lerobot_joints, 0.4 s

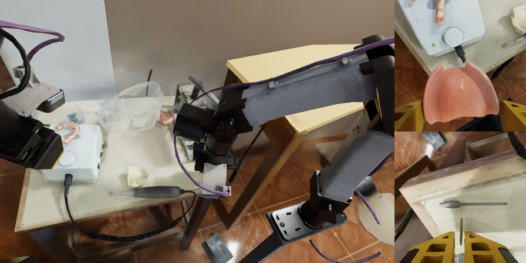R joints 55 98 56 -48 7 -108, 181 -94 19, 11 -7 -99, 30 95 -3, 4. L joints -9 64 66 -80 6 25, 191 261 189, 20 -14 -97, -57 -82 0, 60. Camera -105 123 549, 59 -32 -74, -31 -94 16
{"right_j1.pos": 54.5, "right_j2.pos": 97.7, "right_j3.pos": 56.1, "right_j4.pos": -47.7, "right_j5.pos": 7.4, "right_j6.pos": -108.1, "right_grip.pos": 4, "left_j1.pos": -8.8, "left_j2.pos": 63.6, "left_j3.pos": 66.5, "left_j4.pos": -80.2, "left_j5.pos": 6.3, "left_j6.pos": 25.0, "left_grip.pos": 65}

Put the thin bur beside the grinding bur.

{"right_j1.pos": 54.6, "right_j2.pos": 97.4, "right_j3.pos": 55.2, "right_j4.pos": -45.6, "right_j5.pos": 7.5, "right_j6.pos": -108.5, "right_grip.pos": 15, "left_j1.pos": -8.8, "left_j2.pos": 63.6, "left_j3.pos": 66.5, "left_j4.pos": -80.2, "left_j5.pos": 6.3, "left_j6.pos": 25.0, "left_grip.pos": 60}
